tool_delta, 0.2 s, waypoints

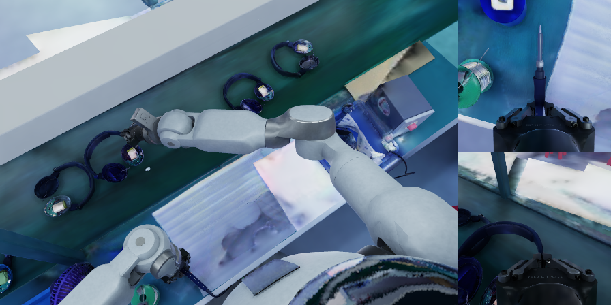R -357 937 458, -73 63 27, 35 0 94, 3. L -129 974 34, 13 99 -10, 62 0 79, 16. Camera 1008, 0 92 39, 100 0 0

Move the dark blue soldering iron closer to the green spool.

R500500500500500500497 L516486500510501509484
